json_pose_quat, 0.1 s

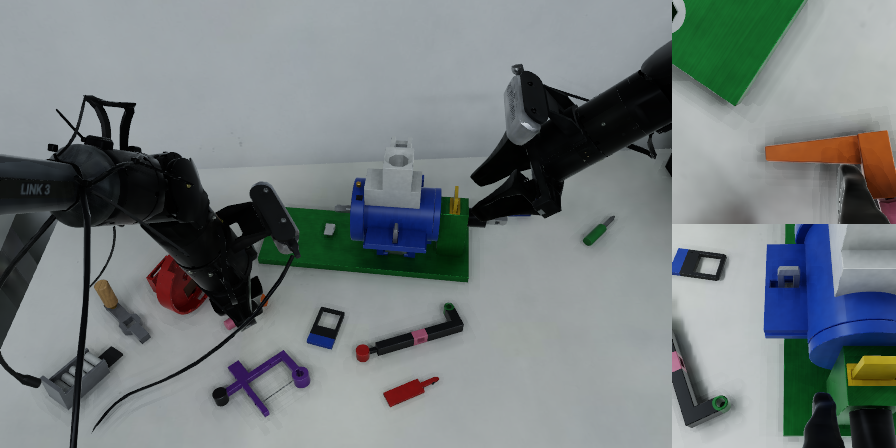R 453 -125 109, 11 71 -70, 99 -16 -1, 50. L 377 150 26, 21 -17 -96, -90 -42 -12, 25. Camera -12 20 547, 69 4 -72, 0 -100 -5
{"right": {"position": [0.453, -0.125, 0.109], "rotation": [0.255, -0.705, -0.595, -0.291], "gripper": 0.050}, "left": {"position": [0.377, 0.150, 0.026], "rotation": [0.016, 0.833, -0.536, 0.137], "gripper": 0.025}}

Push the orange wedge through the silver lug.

{"right": {"gripper": 0.051}, "left": {"position": [0.379, 0.149, 0.027], "rotation": [0.018, 0.834, -0.533, 0.141]}}
